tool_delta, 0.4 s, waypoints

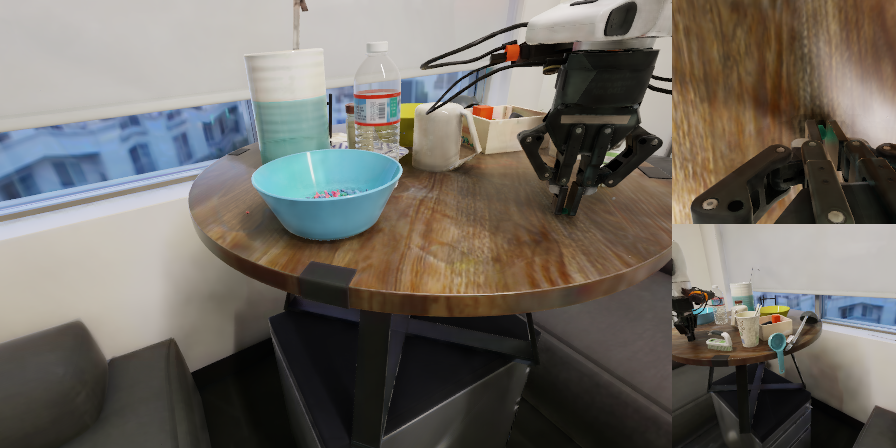R 264 179 360, -1 100 0, 95 1 -31, 8. Camera 193, -3 47 88, 100 6 0

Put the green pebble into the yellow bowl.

R519499444499500499492
